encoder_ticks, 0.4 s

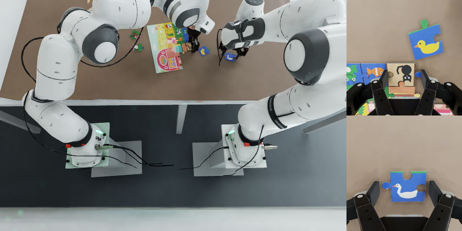R joints 6 -8 1 -152 -1 144 30, 412 -345 7, 1 -1 -100, -35 -94 0, 75. L joints -42 39 -14 -82 12 121 23, 471 -142 8, 0 0 -100, -98 -20 0, 67. Camera -250 -27 913, 33 -1 -94, 0 -100 1
2119,1955,2063,314,2036,3691,2386,75,1566,2497,1884,1115,2181,3423,2304,67

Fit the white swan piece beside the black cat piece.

2118,1957,2063,316,2033,3689,2385,75,1568,2492,1884,1109,2180,3423,2305,56
